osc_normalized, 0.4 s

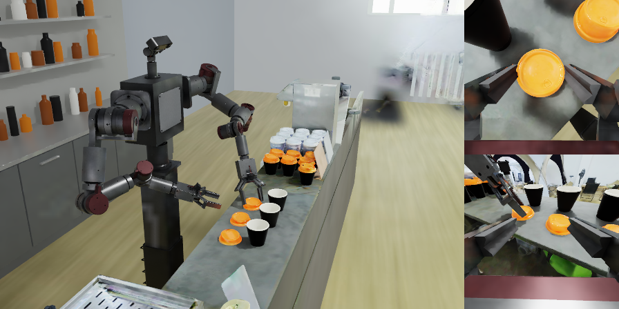R 332 -154 69, 85 41 -34, 43 -90 -1, 81. L 436 -17 18, 32 -33 -89, -72 -69 0, 73. Camera 939 -1679 884, -32 88 -34, 94 34 0

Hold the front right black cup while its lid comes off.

[0.000, 0.000, 0.000, 0.000, 0.000, 0.000, -1.00, -0.002, 0.000, -0.005, 0.003, 0.009, 0.007, -1.00]
